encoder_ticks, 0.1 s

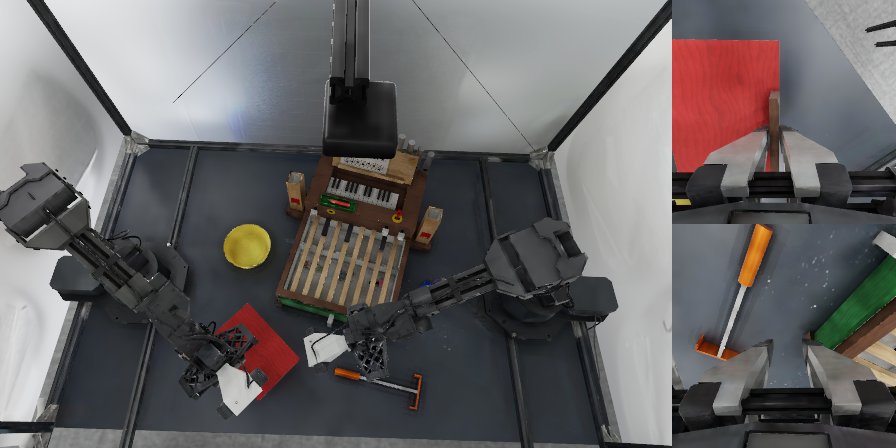R joints 17 24 3 3 71 1, -138 -88 78, -1 -18 -98, 96 29 -6, 28. L joints -37 -4 33 2 53 5, -195 208 116, -10 -10 -99, -74 68 0, 8. Camera -283 6 998, 43 0 -90, 4 -100 2
2240,2324,2082,2082,2860,2063,28,1628,1997,2426,2066,2655,2106,8

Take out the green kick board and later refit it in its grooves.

2204,2321,2049,2064,2851,1836,29,1582,1927,2455,2060,2676,2131,0
